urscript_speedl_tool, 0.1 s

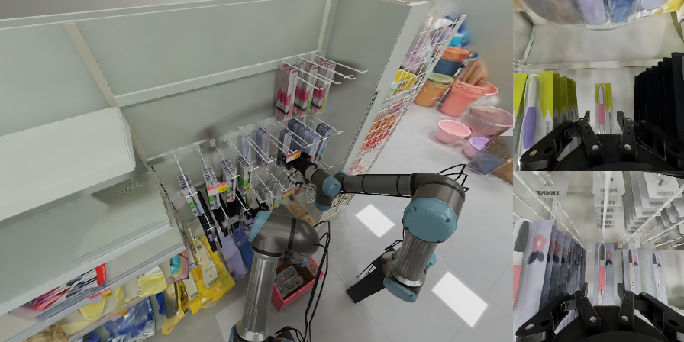R 166 732 778, -49 18 85, -87 0 -50, 65. L -25 1010 664, -40 17 90, -91 0 -41, 60. Camera 1690, 0 74 67, 100 0 0

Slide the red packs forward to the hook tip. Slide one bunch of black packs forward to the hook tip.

speedl(in_tool([-0.003, 0.001, 0.011, 0.00, 0.00, 0.00]), a=5) # right
rq_move(65) # right
speedl(in_tool([-0.003, 0.000, 0.014, 0.00, 0.00, 0.00]), a=5) # left
rq_move(80) # left
